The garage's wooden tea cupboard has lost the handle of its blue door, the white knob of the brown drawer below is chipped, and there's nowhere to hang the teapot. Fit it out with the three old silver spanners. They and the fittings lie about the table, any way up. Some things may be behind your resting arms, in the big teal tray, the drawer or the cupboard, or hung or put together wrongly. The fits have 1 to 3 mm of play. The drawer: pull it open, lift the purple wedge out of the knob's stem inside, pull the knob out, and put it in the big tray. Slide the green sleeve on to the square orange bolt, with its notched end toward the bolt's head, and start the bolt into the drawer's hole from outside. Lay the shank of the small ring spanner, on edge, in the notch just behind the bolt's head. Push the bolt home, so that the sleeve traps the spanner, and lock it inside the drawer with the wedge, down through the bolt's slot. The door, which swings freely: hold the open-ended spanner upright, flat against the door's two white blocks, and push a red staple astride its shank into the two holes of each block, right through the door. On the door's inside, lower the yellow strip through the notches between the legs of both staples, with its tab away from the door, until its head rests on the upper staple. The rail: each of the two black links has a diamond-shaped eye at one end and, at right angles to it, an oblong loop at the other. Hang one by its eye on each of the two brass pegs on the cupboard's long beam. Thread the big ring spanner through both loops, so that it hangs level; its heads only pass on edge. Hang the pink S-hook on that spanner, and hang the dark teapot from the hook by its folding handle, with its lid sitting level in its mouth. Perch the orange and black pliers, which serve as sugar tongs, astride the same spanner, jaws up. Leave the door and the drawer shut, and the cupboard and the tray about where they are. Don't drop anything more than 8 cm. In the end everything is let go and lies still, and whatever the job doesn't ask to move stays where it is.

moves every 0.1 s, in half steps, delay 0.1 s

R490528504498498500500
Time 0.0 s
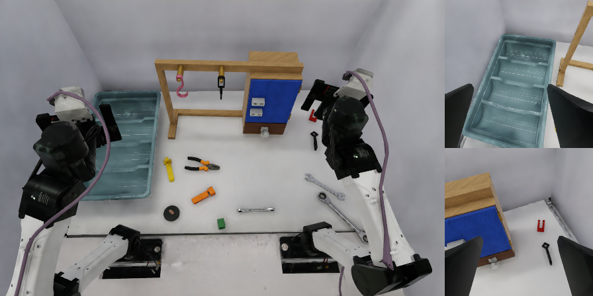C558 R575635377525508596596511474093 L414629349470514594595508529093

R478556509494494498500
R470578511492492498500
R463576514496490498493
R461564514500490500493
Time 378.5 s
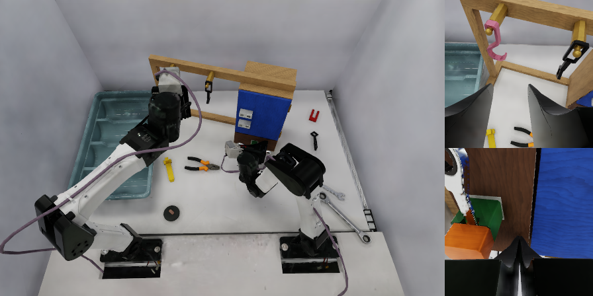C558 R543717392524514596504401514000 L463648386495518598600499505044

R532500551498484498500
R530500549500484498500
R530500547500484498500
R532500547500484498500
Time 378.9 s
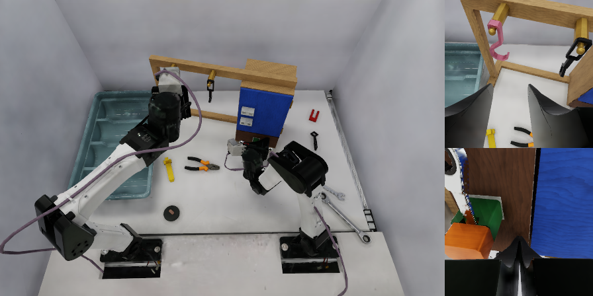C558 R545717396520515597504401514000 L463648386495518598600499505044

R528500539500486498500
R528500539500488498500
R528502537500488496500
R528502537500490496500
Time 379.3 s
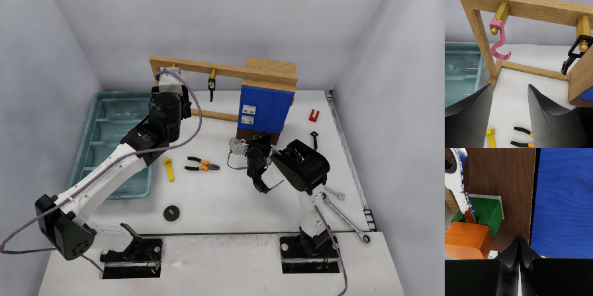C558 R546717399516515598504401514000 L463648386495518598600499505044

R528500539500488498500
R530502539498488498500
R530502539498490498500
R528502533498492498500
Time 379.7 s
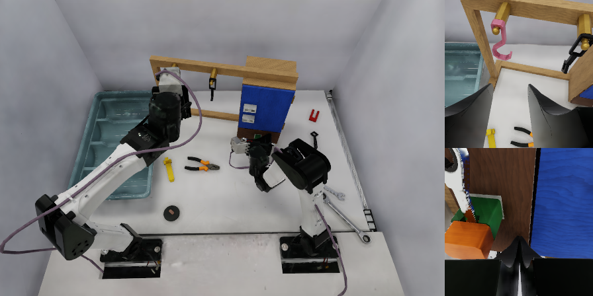C558 R547717401513515598503401514000 L463648386495518598600499505044

R525502527498494498500
R523502525
R523502523
R523502523
R523502523
R523502523
R523502523
R523502523
R523502523
R523502523
R523502523
R523502523
R523502523
R523502523
R523502523
R525502531500494498500
R530502537500492498500
R532502543500490498500
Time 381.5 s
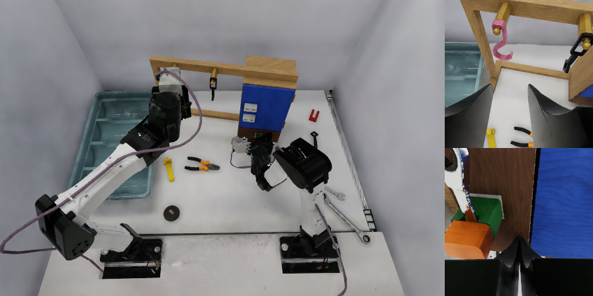C558 R547717402511515598503401514000 L463648386495518598600499505044

R534502546498488498500
R536502548498490498500
R536502548498490498500
R536502550498492498500
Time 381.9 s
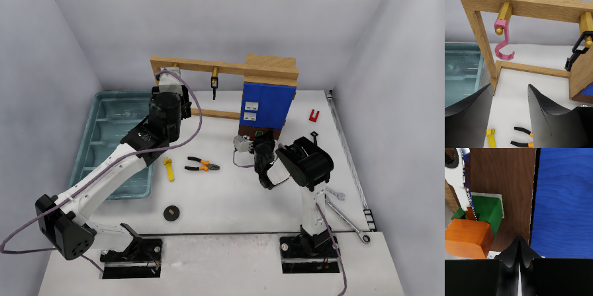C558 R549717405506515599502401515000 L463648386495518598600499505044

R536502550500492498500
R536502552500494496500
R536502552500494496500
R536500548
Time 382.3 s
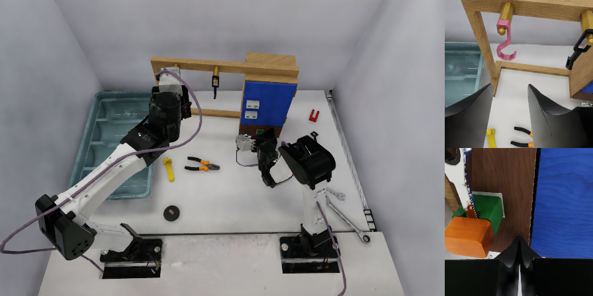C558 R550717407502514599501401514000 L463648386495518598600499505044

R534502546498496498500
R532500547
R532500547498498498500
R532500543
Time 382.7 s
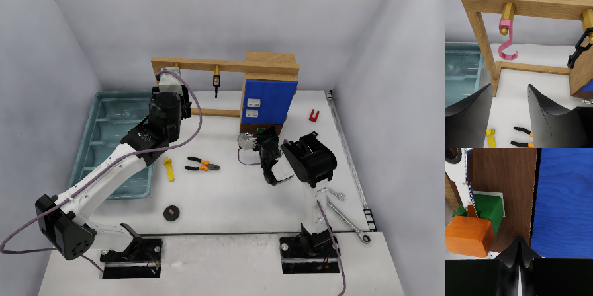C558 R551717410498514599501401514000 L463648386495518598600499505044

R532500539
R528500533
R527502531
R527502531
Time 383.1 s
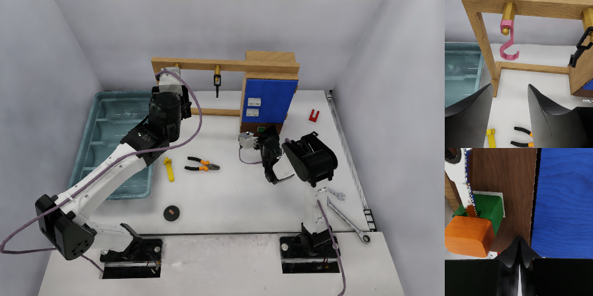C558 R551717411497514599501401515000 L463648386495518598600499505044

R527502531
R527500531
R527502531
R527500531
R527500531
R527502531
R527500531
R527502531
R527500531
R527502531
R527502531
R527502531
R527502531
R527502531
R527502531
R527500531
R527500531
R527500531
R527502531
R527502531
R523502523
R519502517
R512502509500502498500
R508502504
R504500494500500500500
R501500484
R500488458
R499480440
R495474428
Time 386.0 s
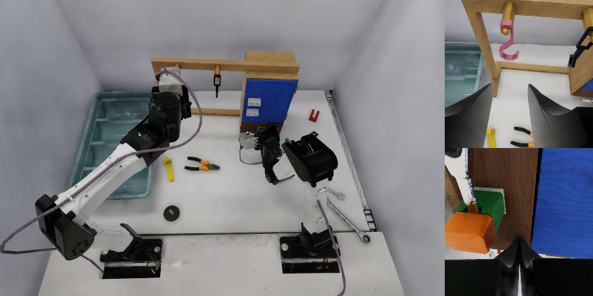C558 R553718409499515599500401515000 L463648386495518598600499505044

R488464449
R484468457504496502500
R486478461
R488484457
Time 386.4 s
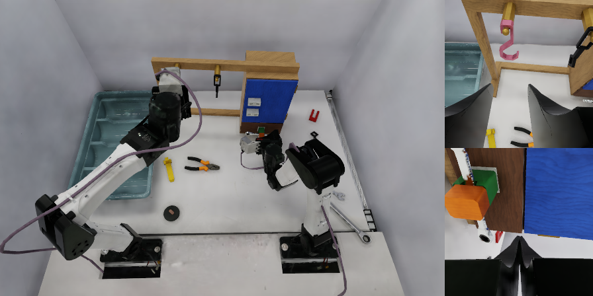C558 R553714403500514599501401514000 L463648386495518598600499505044

R486482459
R488486465
R490492466498494500500
R488496466496494500500
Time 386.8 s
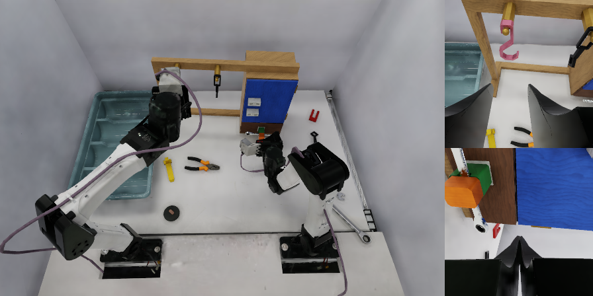C558 R553711399501513599501401513000 L463648386495518598600499505044

R488498466496494500500
R487496469496494500500
R487502475496494498500
R489506478494494498500
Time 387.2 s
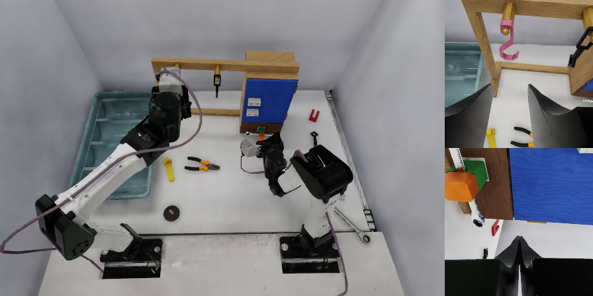C558 R553709396500512599502401512000 L463648386495518598600499505044

R489510482494494498500
R489510482494494498500
R489510482494494498500
R489510482494494496500
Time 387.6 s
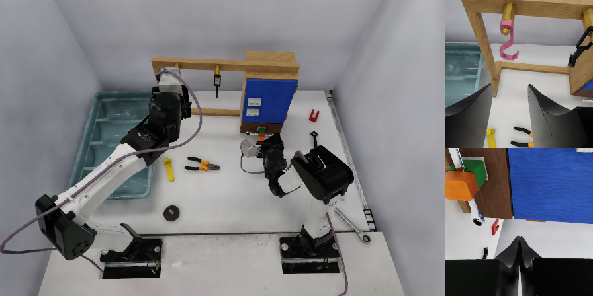C558 R553709396501512599502401512000 L463648386495518598600499505044

R489510482494494496500
R489508484494494496500
R489508484494494496500
R487508485494492496500
R487508485496492498500
R487506485496492498500
R487506485496492498500
R487506485496492498500
R487506485496492498500
R487506485496492498500
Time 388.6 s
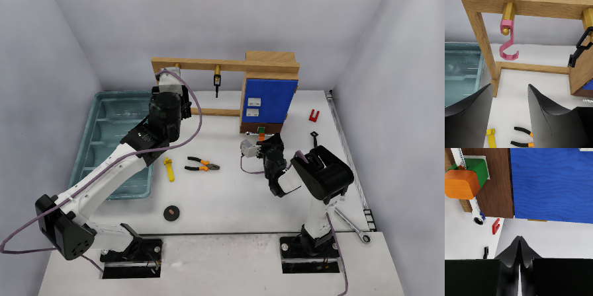C558 R553709396501513599502401513000 L463648386495518598600499505044

R487506487496494498500
R488504493498494498500
R492504496
R496506498
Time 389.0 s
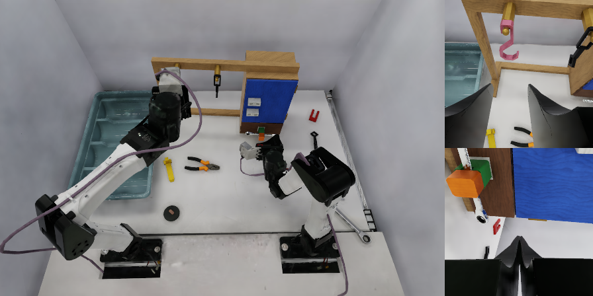C558 R552709394499513599501401513000 L463648386495518598600499505044

R496504498
R496504500
R498504500
R496504500
R496504500
R498504500 L493498520500504500505
R498504500 L488496539500508502505
R498504500 L486494551500512502500
R498504500 L490492543502510502500
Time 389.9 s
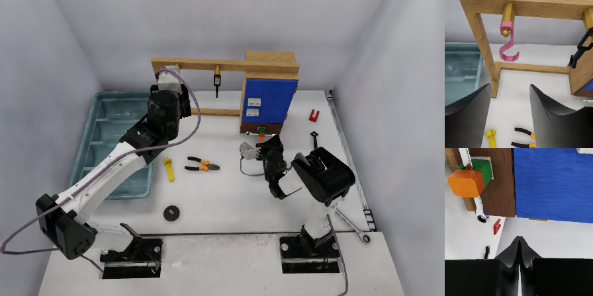C558 R552709394499514599501401514000 L462649389496519598600500504049

R498504500 L500490534504512500505
R498504500 L503486530506512500505
L499482532506510500500
L495482532506508500500
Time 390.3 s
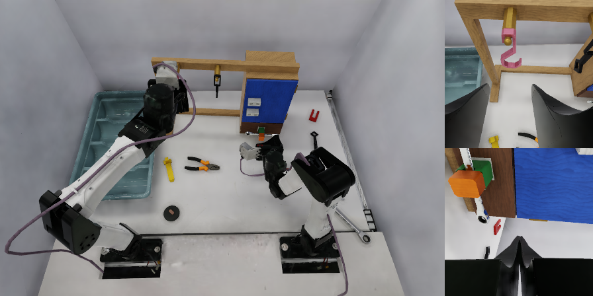C558 R552710394499514599501401514000 L460650394500520598600501500053

L497484528506508500500
L497484524506508500500
L497484524506506500500
L497482526506506500500
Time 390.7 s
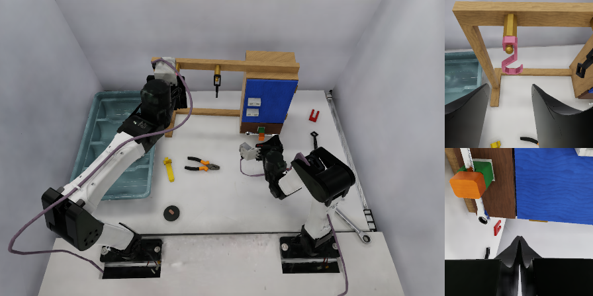C558 R552710394498514599501401514000 L459649397502520598600501497053

L499482520506504500500
L499484514506504500500
L498486510
L498486508
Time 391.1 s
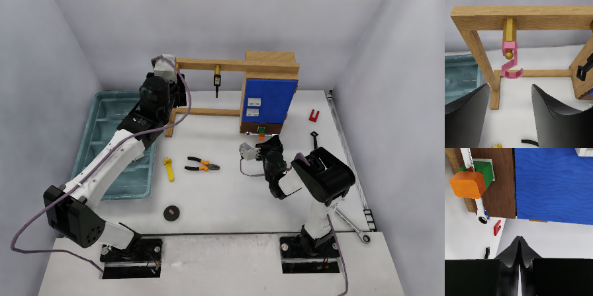C558 R552710394498514599501401514000 L460649399504520598600501495053

L496486508
L496486508
L496486508
L496486508
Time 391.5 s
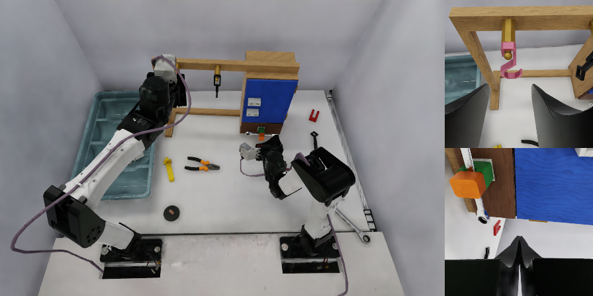C558 R552710394498514599501401514000 L460649399505520598600501495053

L496488506
L498490506
L498490504
L498490504
L498490504
L498490504
L498490504
L498490504
L498490504
L498492504
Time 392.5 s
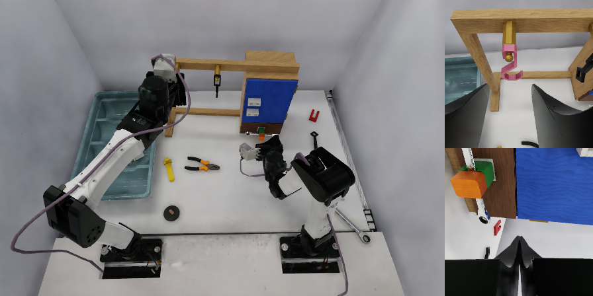C558 R552710394498514599501401514000 L459648399505519598600501495053

L498494504
L498496502
hold
hold
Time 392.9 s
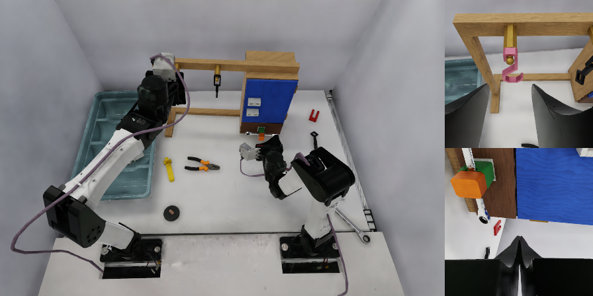C558 R552710394498514599501401514000 L459647400505518598600501495053

hold
L501502518500498500491
L499504532500498500491
L500506540500498500493
L500510534
L501506526
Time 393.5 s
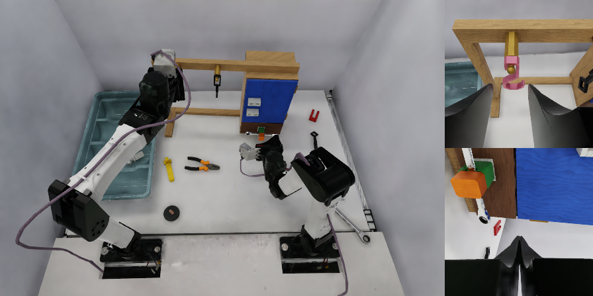C558 R552710394498514599501401514000 L459648404504518598600501496045

L503500520
L503498520
L503500520
L503504520
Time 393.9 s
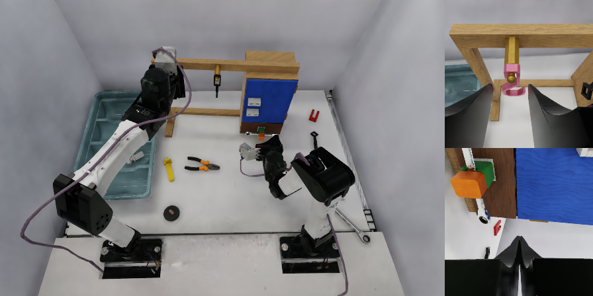C558 R552710394498514599501401514000 L459648408504518598600501496045

L503504518
L503502512
L502500506
hold
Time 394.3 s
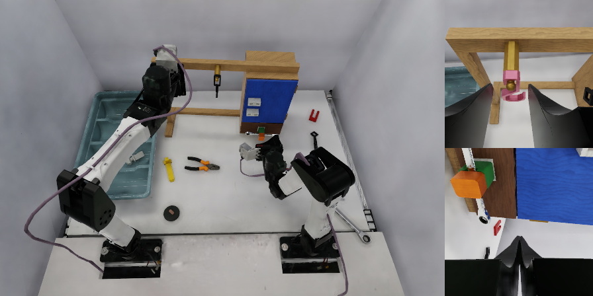C558 R552710394498514599501401514000 L459649410504518598600501496045

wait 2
L500502506
L501502512
L501504518
L501506520
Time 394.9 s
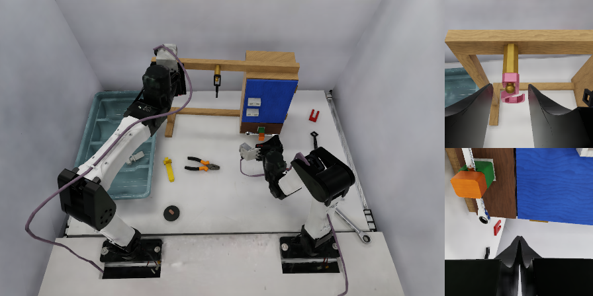C558 R552710394498514599501401514000 L459649411504517598600501496045

L501504512
L500502506
hold
hold
